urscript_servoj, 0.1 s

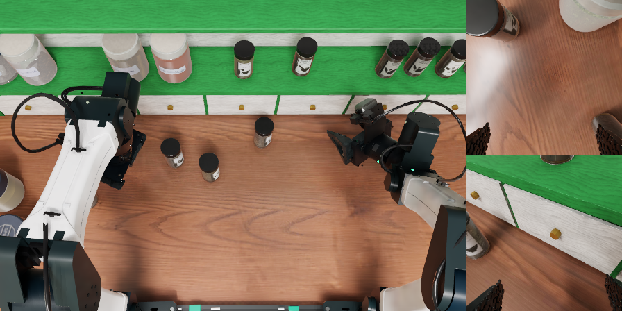R joints -9 95 39 21 -42 -21, 402 -211 117, 71 53 -46, 59 -80 -1, 71. L joints -6 94 76 -70 -15 -75, 297 270 152, 4 25 -97, 94 -34 -5, 72. Camera 31 32 906, 36 0 -93, 0 -100 0
servoj([-0.1553, 1.6662, 0.6741, 0.3618, -0.7276, -0.3718]) # right
rq_move(79) # right
servoj([-0.0989, 1.6400, 1.3218, -1.2250, -0.2537, -1.3109]) # left
rq_move(77) # left

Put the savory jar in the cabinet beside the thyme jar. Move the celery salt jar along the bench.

servoj([-0.0797, 1.6500, 0.6104, 0.3896, -0.7985, -0.4276]) # right
rq_move(77) # right
servoj([0.0144, 1.5360, 1.2550, -1.2097, -0.2362, -1.1684]) # left
rq_move(76) # left
